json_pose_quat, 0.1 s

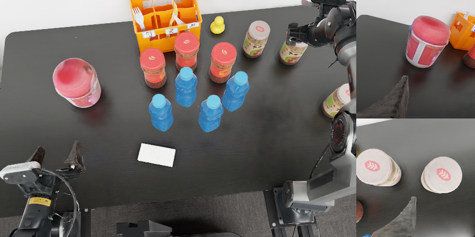R 399 -389 166, 43 -9 -90, -22 -98 0, 88. L 175 276 142, 94 -14 -32, -5 -96 28, 100. Camera -46 -5 895, 34 -2 -94, -11 -99 -1
{"right": {"position": [0.399, -0.389, 0.166], "rotation": [0.022, 0.969, -0.107, 0.222], "gripper": 0.088}, "left": {"position": [0.175, 0.276, 0.142], "rotation": [0.129, 0.811, 0.058, 0.568], "gripper": 0.100}}

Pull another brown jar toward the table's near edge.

{"right": {"position": [0.412, -0.392, 0.138], "rotation": [0.021, 0.969, -0.106, 0.223]}}
